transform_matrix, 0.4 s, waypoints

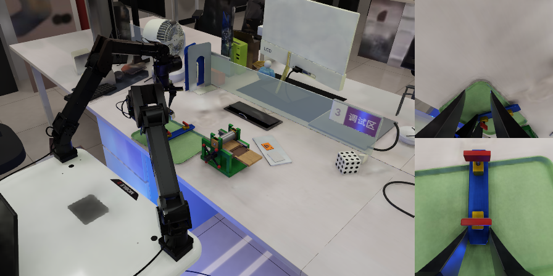R 314 119 15, 53 -7 -84, -14 -99 0, 34. L 442 252 62, -1 -1 -100, 75 -66 0, 40. Camera -377 -765 754, 61 57 -55, 68 -73 0
right matrix: 0.834 -0.141 0.533 0.314 -0.120 -0.990 -0.073 0.119 0.538 -0.003 -0.843 0.015; gripper: 0.034
left matrix: 0.660 0.751 -0.007 0.442 0.751 -0.660 -0.005 0.252 -0.009 -0.002 -1.000 0.062; gripper: 0.040

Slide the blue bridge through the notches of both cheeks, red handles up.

right matrix: 0.834 -0.141 0.534 0.313 -0.121 -0.990 -0.074 0.119 0.539 -0.003 -0.842 0.027; gripper: 0.000
left matrix: 0.660 0.751 -0.006 0.443 0.751 -0.660 -0.004 0.252 -0.007 -0.002 -1.000 0.062; gripper: 0.041
